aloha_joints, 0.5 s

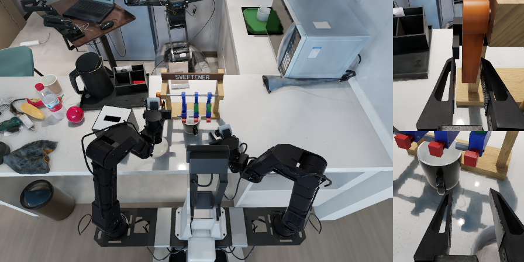R joints 53 105 -30 -56 -33 10, 311 -58 151, 90 32 -31, 34 -94 0, 34. L joints -31 112 -38 -68 30 -3, 439 173 187, 99 0 -13, 0 -100 0, 23. Camera -172 32 904, 55 -2 -84, -1 -100 1
[-0.538, 1.954, -0.662, -1.194, 0.515, -0.057, 0.23, 0.929, 1.839, -0.520, -0.976, -0.580, 0.173, 0.34]

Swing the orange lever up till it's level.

[-0.538, 1.956, -0.660, -1.198, 0.509, -0.056, 0.10, 0.929, 1.839, -0.520, -0.976, -0.580, 0.173, 0.34]
